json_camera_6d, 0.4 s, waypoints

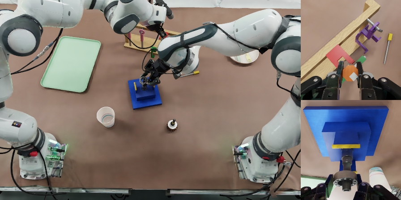R -33 -102 1118, -65 46 61, 23 88 -42, 44. L 65 -340 1118, 42 13 90, 51 78 -35, 22. Camera 1100, 2 -44 -90
{"right": {"position": [-0.033, -0.102, 1.118], "rotation": [0.724, 0.134, 0.676, 0.230, 0.878, -0.420], "gripper": 0.044}, "left": {"position": [0.065, -0.340, 1.118], "rotation": [0.749, -0.608, -0.265, 0.511, 0.784, -0.354], "gripper": 0.022}}

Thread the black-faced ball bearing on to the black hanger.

{"right": {"position": [-0.030, -0.114, 1.089], "rotation": [0.725, 0.135, 0.675, 0.225, 0.880, -0.417], "gripper": 0.004}, "left": {"position": [0.066, -0.340, 1.120], "rotation": [0.750, -0.604, -0.268, 0.506, 0.786, -0.356], "gripper": 0.000}}
